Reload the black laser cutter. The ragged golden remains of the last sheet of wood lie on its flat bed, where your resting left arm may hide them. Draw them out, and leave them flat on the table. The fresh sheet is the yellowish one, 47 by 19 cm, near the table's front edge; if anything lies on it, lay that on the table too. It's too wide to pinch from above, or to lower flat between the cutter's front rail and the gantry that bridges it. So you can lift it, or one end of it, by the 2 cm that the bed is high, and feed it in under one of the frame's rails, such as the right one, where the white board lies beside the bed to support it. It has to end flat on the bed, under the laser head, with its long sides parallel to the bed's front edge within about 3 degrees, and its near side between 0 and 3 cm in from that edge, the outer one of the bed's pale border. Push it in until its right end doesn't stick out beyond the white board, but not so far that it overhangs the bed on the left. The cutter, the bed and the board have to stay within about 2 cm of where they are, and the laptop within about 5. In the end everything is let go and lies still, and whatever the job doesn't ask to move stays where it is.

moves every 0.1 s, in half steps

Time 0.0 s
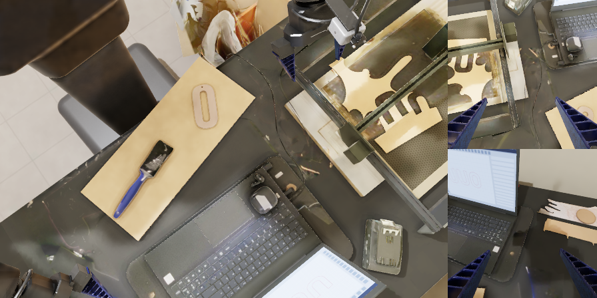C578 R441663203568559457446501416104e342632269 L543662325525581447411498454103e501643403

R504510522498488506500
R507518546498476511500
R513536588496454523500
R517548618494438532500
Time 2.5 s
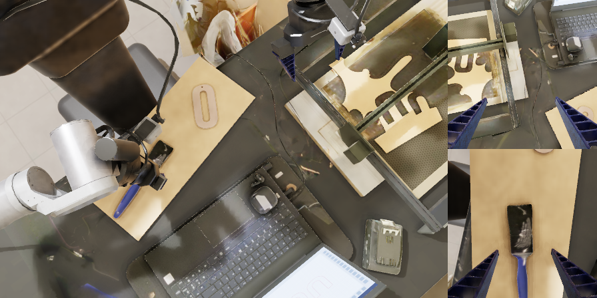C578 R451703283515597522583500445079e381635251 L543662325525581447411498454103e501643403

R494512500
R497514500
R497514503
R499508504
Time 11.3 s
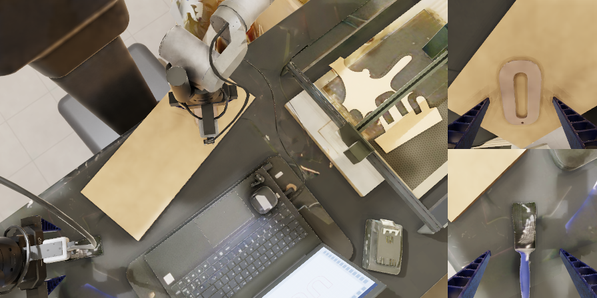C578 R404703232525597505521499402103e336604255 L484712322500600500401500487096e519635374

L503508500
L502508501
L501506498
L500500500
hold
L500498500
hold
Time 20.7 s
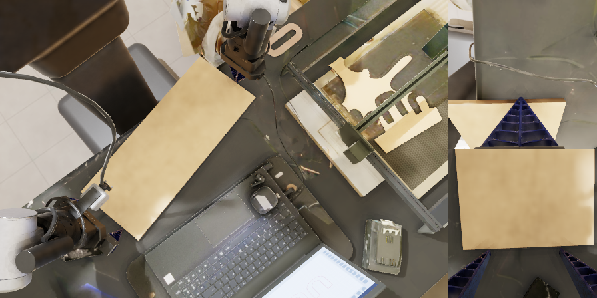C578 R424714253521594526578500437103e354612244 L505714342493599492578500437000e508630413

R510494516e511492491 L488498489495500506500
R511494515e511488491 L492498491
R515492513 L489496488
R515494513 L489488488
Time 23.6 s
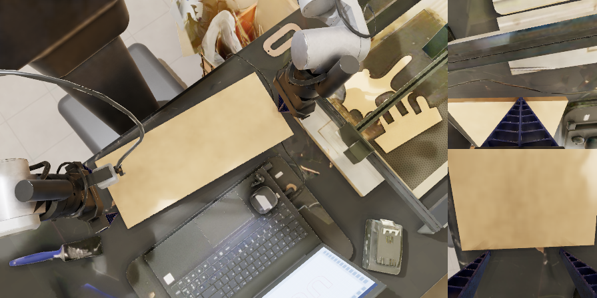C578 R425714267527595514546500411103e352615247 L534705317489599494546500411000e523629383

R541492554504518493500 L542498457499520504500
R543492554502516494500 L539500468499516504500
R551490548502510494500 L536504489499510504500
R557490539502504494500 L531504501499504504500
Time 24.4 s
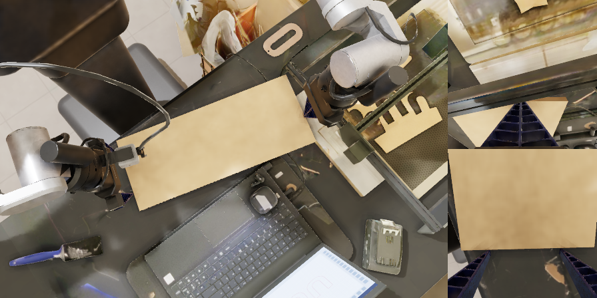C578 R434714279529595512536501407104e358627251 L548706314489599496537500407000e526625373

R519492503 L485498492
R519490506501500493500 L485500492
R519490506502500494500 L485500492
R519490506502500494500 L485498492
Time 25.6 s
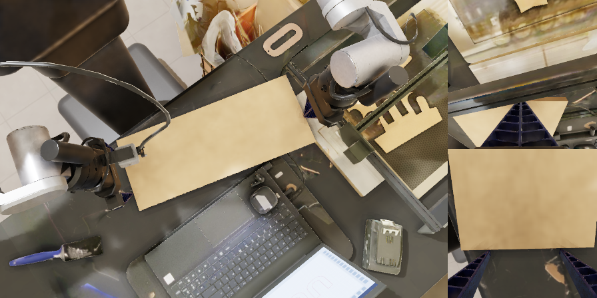C578 R434714279529595512536500407104e358627251 L548706314488599496538500407000e526625373

R519492503501500493500 L487500494
R519490506502500494500 L487500494
R519490506 L485500492
R519490503500500494500 L485498492
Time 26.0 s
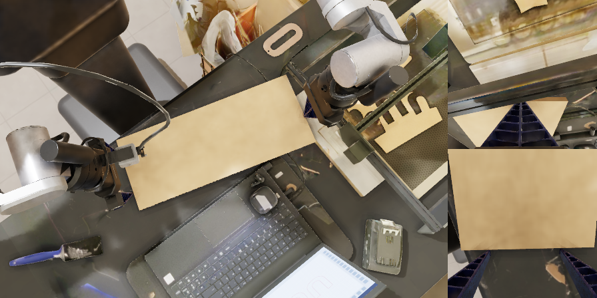C578 R434714279529595512536501407104e358627251 L548706314488599496537500407000e526625373

R520492501500500494500 L485498492
R520492504502500494500 L485500492
R519492506502498494500 L487500494
R519490503501498493500 L487500494
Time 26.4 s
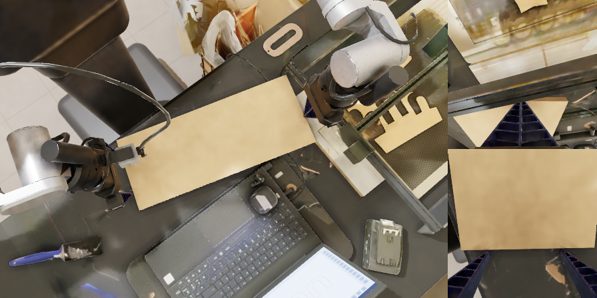C578 R434714279529595512536501407104e358627251 L548706314488599496537500407000e526625373

R520490501500500494500 L485500492
R519490503 L485498492
R519490506501500493500 L485498492
R519490506501500493500 L485500492
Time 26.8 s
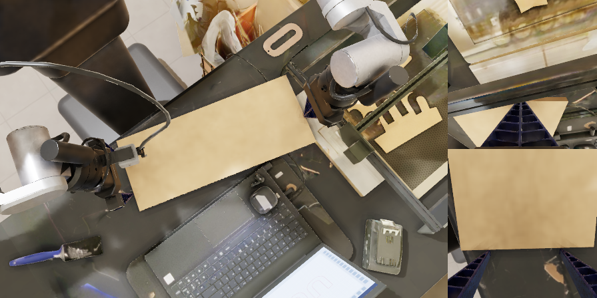C578 R434714279529595512536500407104e358627251 L548706314488599496538500407000e526625373

R519492506502500494500 L485500492
R519492506 L485500492
R519490503500500494500 L487500494
R520490501500498494500 L487498494
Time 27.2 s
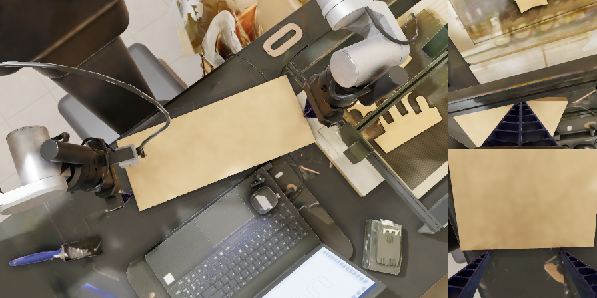C578 R434714279529595511536500407104e358627251 L548706314488599496538500407000e526625373

R519490506502498494500 L485498492
R519492506502500494500 L485498492
R519492503501500493500 L485498492
R519492503501500493500 L485500492
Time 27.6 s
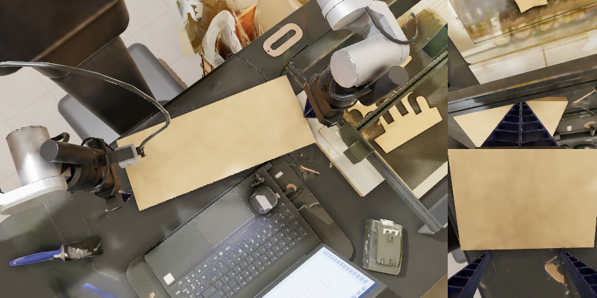C578 R434714279529595512536501407104e358627251 L548706314488599496538500407000e526625373

R519492503 L487500494
R519492503 L487500494
R519492503 L485498492
R516490512 L483498498497504503500
R513490519 L480498504
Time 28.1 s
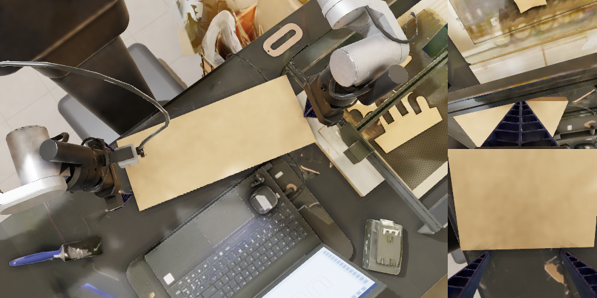C578 R434714279529595511536500407104e358627251 L548706315489599495537500407000e526625374

R510490525 L481506507
R510492525501502496500 L480508504
R514492517 L482512500
R518492513502500494500 L484516497
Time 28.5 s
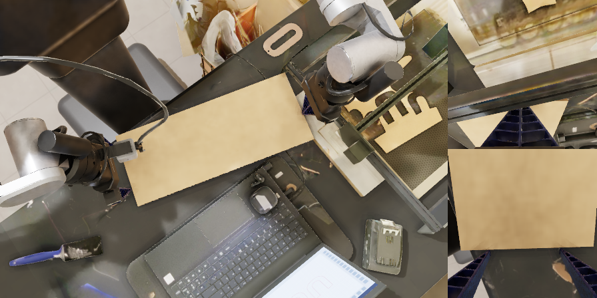C578 R433714282529595511535500406104e357628252 L548707316489599495536499407000e526626376

R512494505502498494500 L491514498502502501500
R504494501502498494500 L497508500
R497496497 L503502500503502497500
R491500498 L510500504502500494500
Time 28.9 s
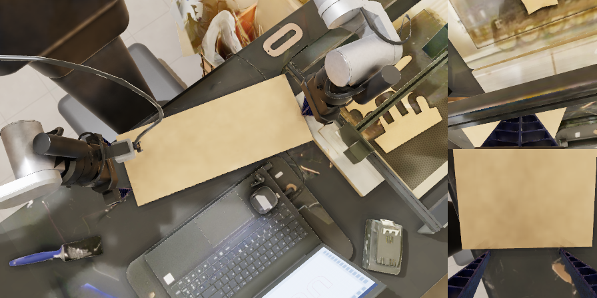C578 R433714281532594512536500407104e356627252 L548709317490599497536500407000e526626375

R491502498 L506480505501506493500
L502462504501510493500
L499434510504518490500
L498414514505526488500
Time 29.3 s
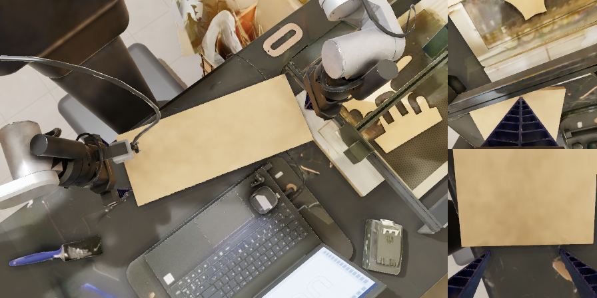C578 R432714281532594512536500407104e355626252 L548700319496600500526501404000e527622379

L519424530501544490516
L534444543500560494516
L557472568500570497537
L569490579500578500527
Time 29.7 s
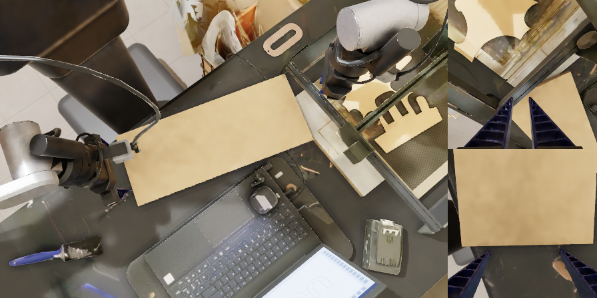C578 R432714281532594512536500407104e355626252 L556690329500600500478500402032e531614385

L577504585501578498538
L574508580501578498526
L560528568503560500523
L551542555502542501511
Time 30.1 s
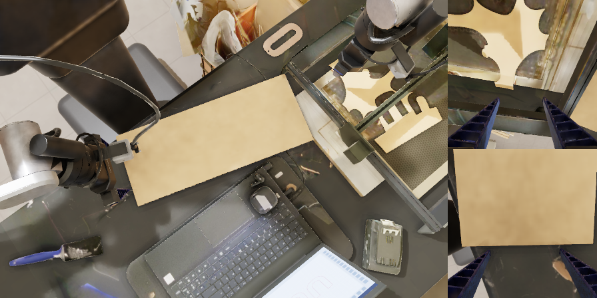C578 R432714281532594512536500407104e355626252 L570694343500600500432500426069e531611389

L534560535500528500505
L526570522500518500500
L512558513502512501500
L511534509
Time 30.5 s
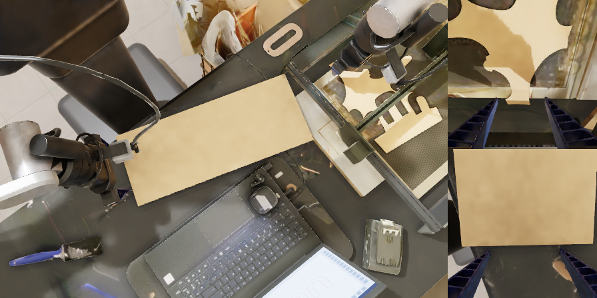C578 R432714281532594512536500407104e355626252 L575706347500600501423500436071e530616386

L507512501
L502504501
hold
hold
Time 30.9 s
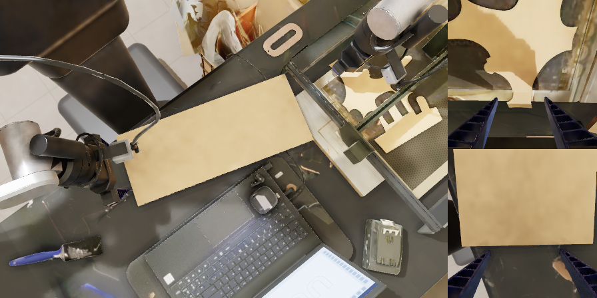C578 R432714281532594512536500407104e355626252 L575707348500600501423500436071e530616385

L500502500500502500485
L500504500500502500485
L500506503500502500490
L500508503
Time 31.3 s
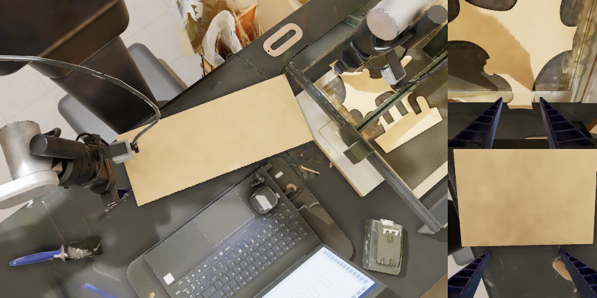C578 R432714281532594512536500407104e355626252 L575707348500600500422500437057e530617385

L499508504
L497508503
L499504502
L499506502
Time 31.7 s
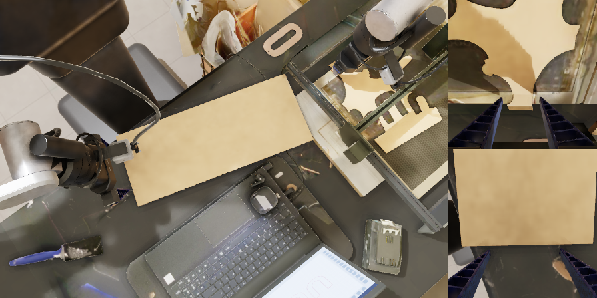C578 R432714281532594512536500407104e355626252 L575709348500600500422500437057e530617385

L499506502
L499508502
L500508500
L500508500
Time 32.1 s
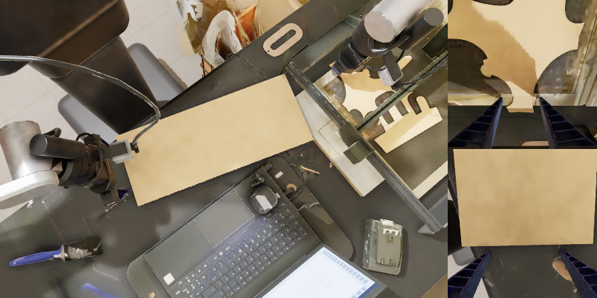C578 R432714281532594512536500407104e355626252 L575710348500600501422500437057e529618384

L500506500
L500504500
L500500500
hold
L500498500
L499496502
hold
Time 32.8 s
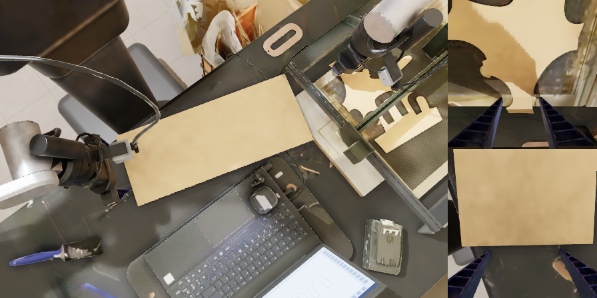C578 R432714281532594512536500407104e355626252 L575710348500600501422501437057e529618384

hold
hold
hold
L500500500500500500460
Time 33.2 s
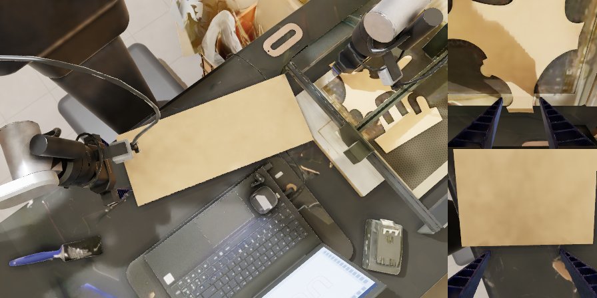C578 R432714281532594512536500407104e355626252 L575710348500600501422501437050e529618385

L500500500500500500460
L500500500500500500460
L500500500500500500469
L500500500500500500469
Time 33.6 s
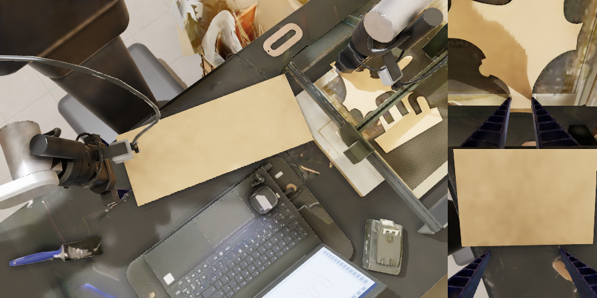C578 R432714281532594512536500407104e355626252 L575710348500600501422501437033e529617385

L500500500500500500469
L500486500
L498470499
L500442497500496500490
L497424497
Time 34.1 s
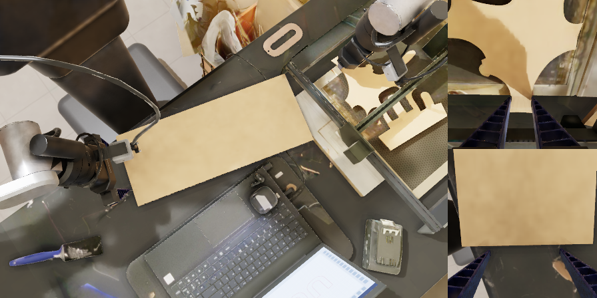C578 R432714281532594512536500407104e355626252 L574702348500600501424500435033e530614387

L500426497498498499490
L500440497
L500470500
L501492498
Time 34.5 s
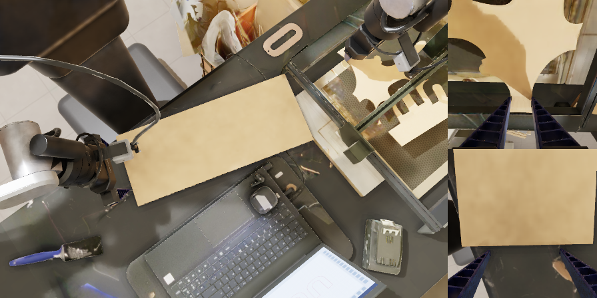C578 R432714281532594512536500407104e355627252 L574692348500600500424500435033e531609391

hold
hold
R509500502 L496500502
R516500506 L492500506
R535500512 L484498518
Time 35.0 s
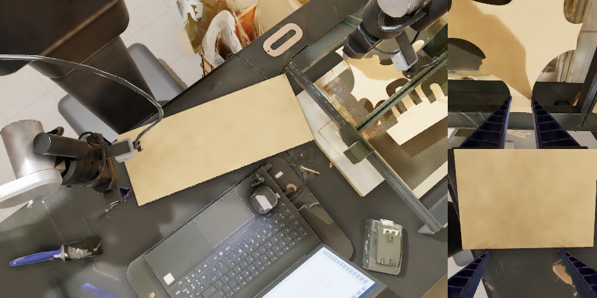C578 R435714282532594512536500407104e357628253 L573692349500600500424500435033e531609393

R548500518 L478498526
R558500522 L475500531
R558502522500500497500 L474502530
R559500520 L472500532
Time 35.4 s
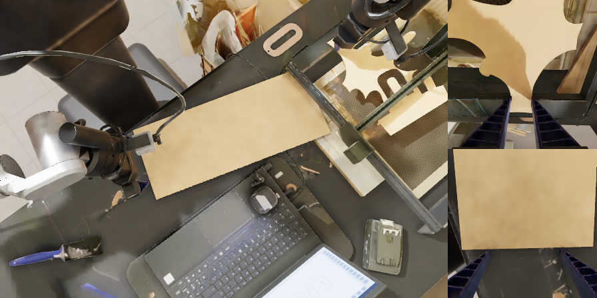C578 R444714286533594512536500407104e366635254 L568692355500600500424500435033e529606400

R557500520 L471500530
R558500522 L472500532
R557502523 L471500530
R558502522 L472500532
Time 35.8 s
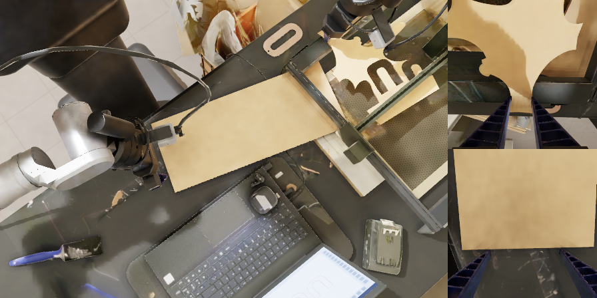C578 R457714291533594512536500407104e379640257 L562692362500600500424500435033e527600408

R557502520501500498500 L471500530
R557500520 L472500532
R557500520 L472500532
R560500523 L472500532
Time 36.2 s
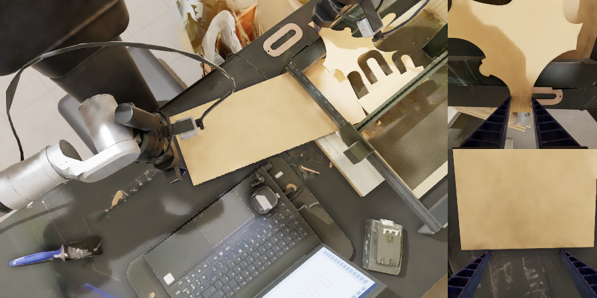C578 R469714295534593513536500407104e390643260 L557692368500600500424500435033e524594414

R558502522e553514528 L470500532e485472524
R555500522e550510528 L475500526e487478518
R557500520500502497500 L482500521
R559498517501500493500 L486498517
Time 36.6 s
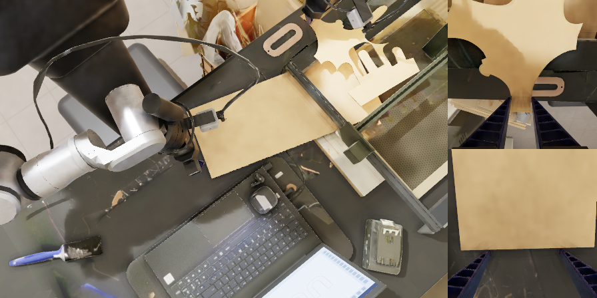C578 R480714300535593513536500407104e399645265 L552692373500600500424500435033e522589417

R561498519505500491500 L487498515500504500490
R562496514506498484500 L488498514500516500490
R565496514508496478500 L489498512500524500490
R560498513510496477500 L489498512500524500490
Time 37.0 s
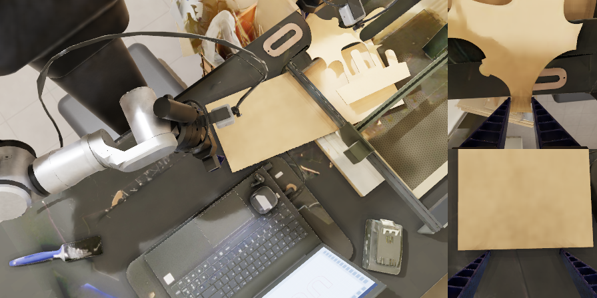C578 R493714303546587519538500407104e403646268 L550692376500600500417500444033e521583418

R559498514510498477500 L491496511500524500490
R559498520510498477500 L491496511500524500490
R561498524510500479500e515500508 L492496509500524500490
R561500527510500479500e521498510 L492494509500526500490
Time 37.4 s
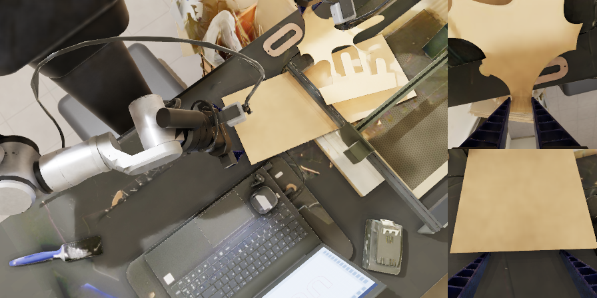C578 R506713307560576525539500408104e404647270 L548691378500600500408500460033e521578417

R561500527508500478500 L493494508500526500490
R557500526509500481500 L493494508500524500490e490506515
R554502526509500481500 L493494508500524500490
R541502517506500487500 L493494505500524500490
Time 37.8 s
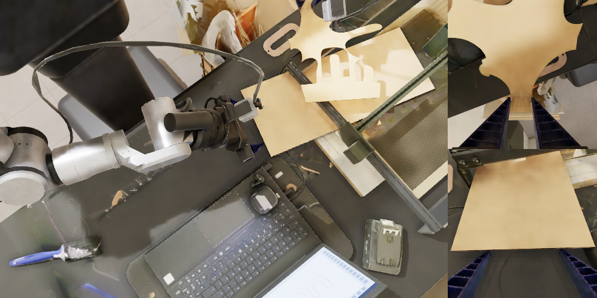C578 R518713311570565529538500408104e408647273 L547690380500600500402501478033e519578419

R526502512504500493500e518492500 L493494502500524500490
R494492500e494492479 L490494499500524500490
R468482491 L487494497500524500490
R430474468499500502500 L487496494500526500490
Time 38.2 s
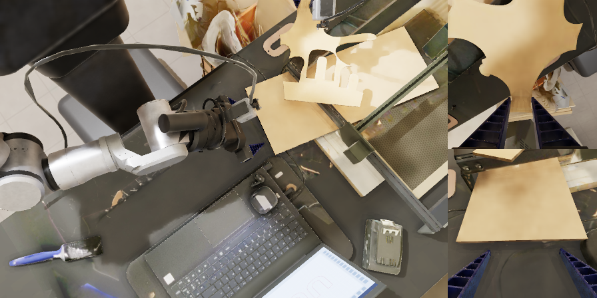C578 R515710310572563529538499408104e404646270 L545688379501600500400501496033e517579421

R403466456500502506500 L487498491500526500490
R380466427497508513500 L484498488500528500490
R369464413496510517500 L482498487500530500490
R364466403496510520500 L458500460500538500490
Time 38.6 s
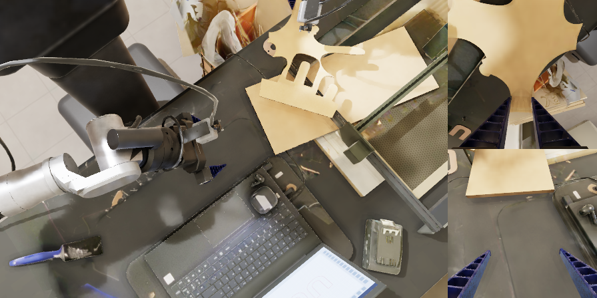C578 R489704293566571524533501406104e383641258 L541688376501600500402501517033e518577418

R369468404496510520500 L433502434500544500490
R372470404494512519500e397436460 L413502414499548502490
R370472403494512519500e397426469 L406502416502548501490
R369472401496512520500 L401508422505550504490
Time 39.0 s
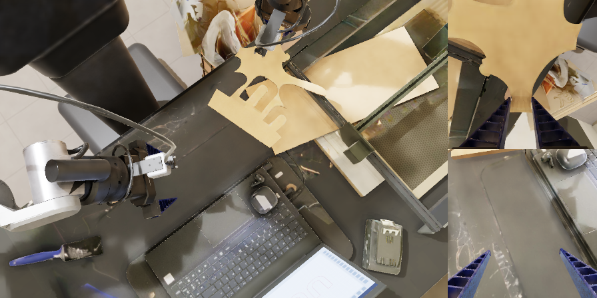C578 R462699273556581516525502403104e363625249 L526688359502600500412502548033e528563392

R370472400494512522500 L401514416502548504490
R371472401493510520500 L406522413500538503490
R371472401494510519500 L408526414500530503490
R374474401494512519500 L412534415500522503490
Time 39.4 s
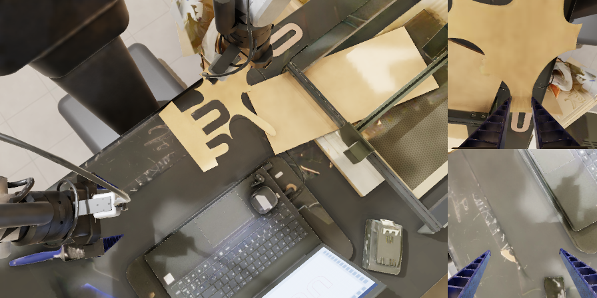C578 R435693253545589509517501401104e347602246 L507693342501600500427500568033e530567363

R379476405494512519500 L415540415499514502490
R412484431495508514500e471426515 L420548412500510500490
R443490453496506510500e485460511 L420550412500510500490
R475496480 L428550416499508502490e471584424
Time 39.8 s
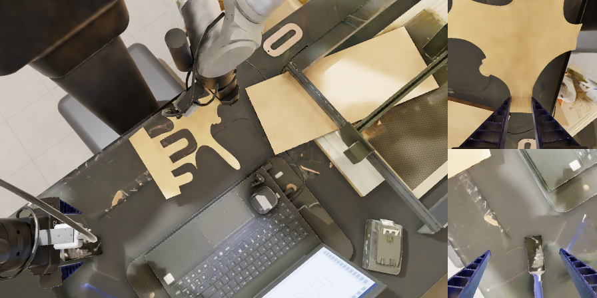C578 R419690241537593505512500401104e342587248 L491702324501600500432500573033e525580340

R492500491 L434552424499506502490e481598455
L454552449
L470552471
L489538491e512584532
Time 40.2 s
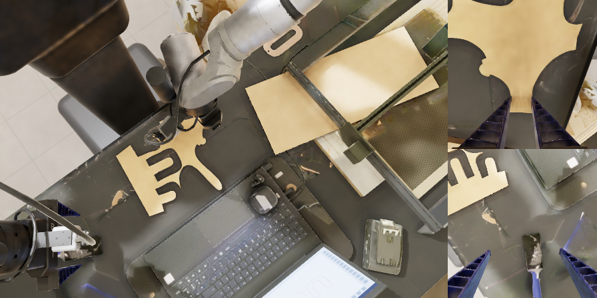C578 R419690240537593504512500401104e342586248 L483712315501600500434500575033e524597336

L493522499e507552525
L500508500
hold
hold
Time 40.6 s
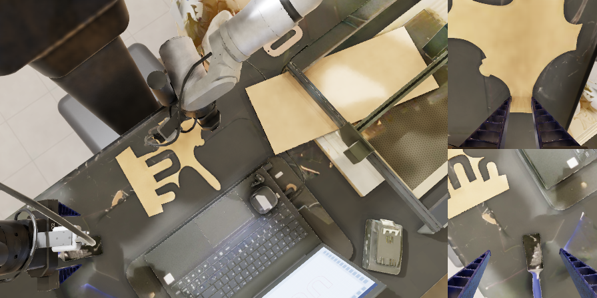C578 R419690240537593504512500401104e342587248 L482714315500600500433500575033e524603339

hold
L501500498501500498514
L501500498501500498511
L501486498500502500533
L505472497498502499525e513498522
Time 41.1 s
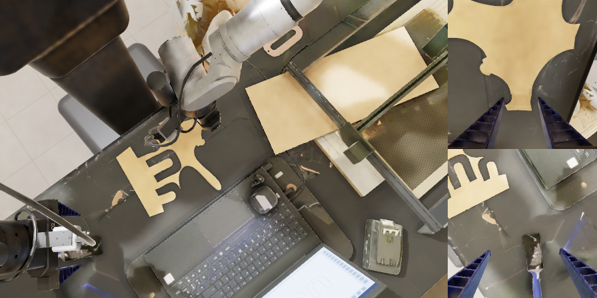C578 R419690240537593504512500401104e342587248 L483712315501600500434500575058e525602340

L511460499496490499533e519494533
L509458502496480502521
L519466506491448498514
L526474504485416492500
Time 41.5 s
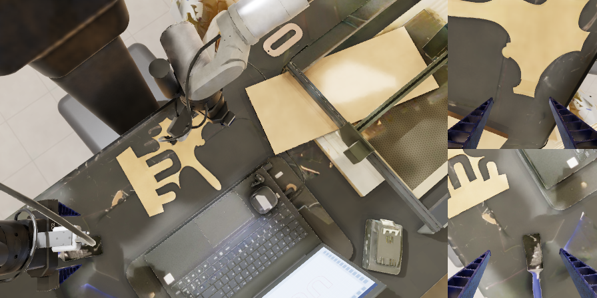C578 R419690240537593504512500401104e342587248 L486706315503600496420504559085e529600346

L531486516485408492500
L534492519484408494500
L535498520484406494500
L530500518486408495500
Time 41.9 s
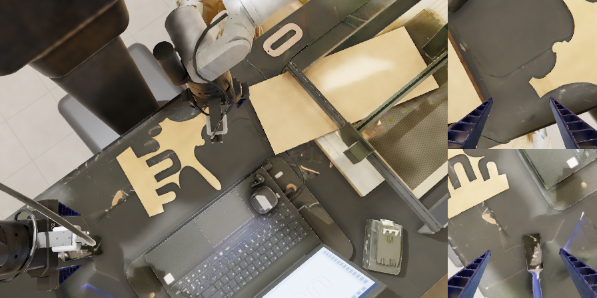C578 R419690240537593504512500401104e342587248 L495704319515598490402513483087e532604356

L528500517486408495505
L531500516485408492505
L531500516485408492505
L529500515484406494500
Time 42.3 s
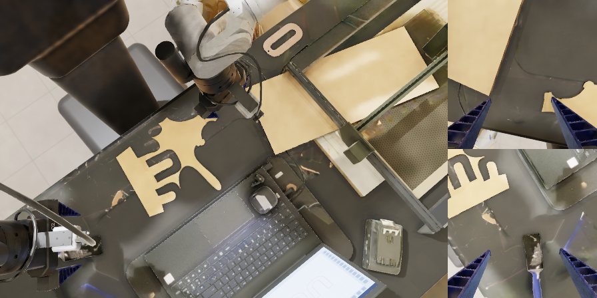C578 R419690240537593504512500401104e342587248 L501704322526596493438512423092e532610362

L534502516485406492500
L535502517485406492500e500504506
L534506513485406492500e501498498
L537510509484408491500
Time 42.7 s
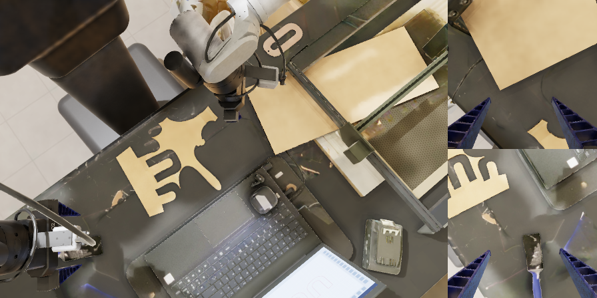C578 R419690240537593504512500401104e342587248 L509704325533594504504503400093e531612364

L533518499491446495500
L525526495498486499500e501490493
L519522493e503484487
L517516496
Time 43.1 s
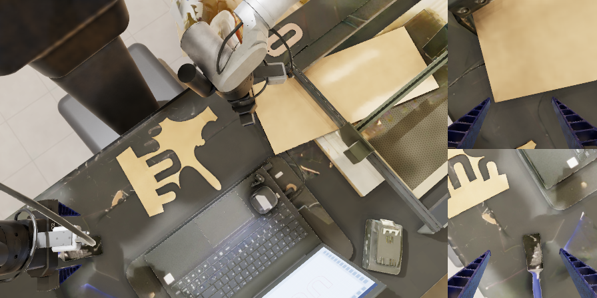C578 R419690240537593504512500401104e342587248 L514708324534594506519500402093e531612363

L507508495
L501504498
hold
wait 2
L504500501
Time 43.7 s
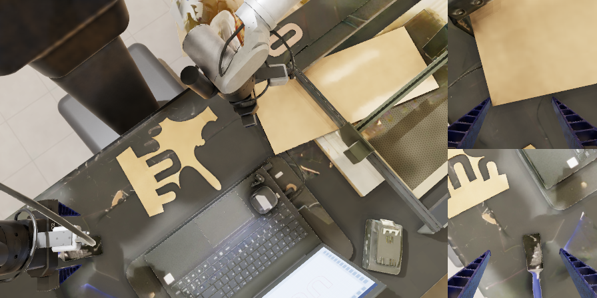C578 R419690240537593504512500401104e342587248 L515709324534594506518500402093e531611363

L511500502
L526500501500498500500
L533500499500496500500
L533498481500490500500e503482487
